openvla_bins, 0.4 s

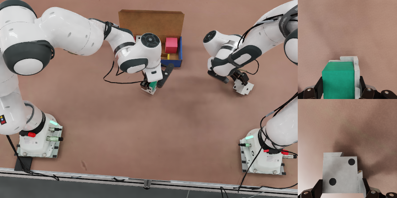R 475 -91 1265, 61 51 61, -46 -40 79, 68. L 6 -81 1213, 1 39 92, -50 80 -33, 59. Camera 1166, 2 -39 -92

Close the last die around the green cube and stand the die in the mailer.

128 128 128 128 128 128 79 127 133 140 127 128 128 53
